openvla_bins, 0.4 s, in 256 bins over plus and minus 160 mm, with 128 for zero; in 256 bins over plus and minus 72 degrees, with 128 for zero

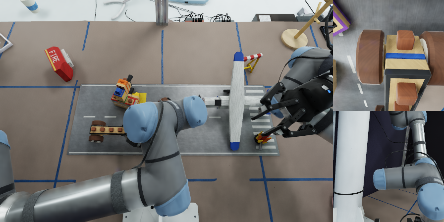R 222 32 389, -89 46 -5, -46 -87 19, 40. L -148 70 609, -70 23 68, -1 94 -34, 32. Camera 691, 1 -35 -94

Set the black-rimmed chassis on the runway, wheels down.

129 128 129 128 128 128 117 129 132 141 128 128 128 0
